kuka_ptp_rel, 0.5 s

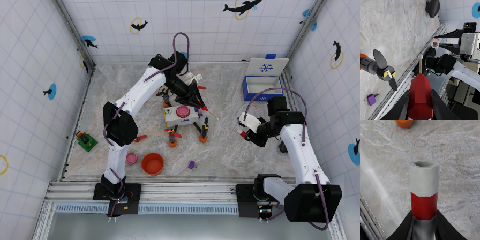R joints 0 63 53 -68 -22 -58, 200 -245 151, 21 36 -91, 87 -50 0, 20. L joints -34 121 123 -79 53 -12, 294 -47 245, -32 -74 -59, -28 -51 81, 20. Camera -172 14 950, 49 2 -87, 1 -100 -2

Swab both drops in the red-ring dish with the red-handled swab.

R: GRIP(0.0)
L: PTP_REL {A1 -2.57, A2 2.48, A3 -1.64, A4 5.62, A5 5.12, A6 -2.73}
L: GRIP(0.0)
